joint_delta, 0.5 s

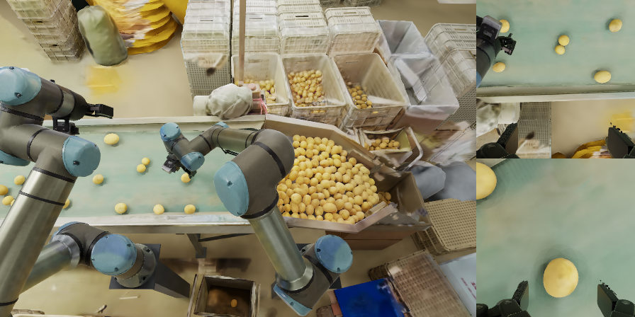R joints 132 -51 90 -129 -90 72, 412 202 60, -1 0 -100, 50 86 0, 71. L joints 72 -127 112 -105 -81 -14, 374 399 508, 51 0 -86, 2 100 1, 88. Camera -177 -37 1145, 52 -1 -85, 0 -100 1

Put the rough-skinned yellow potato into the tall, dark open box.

R500519507474500500500
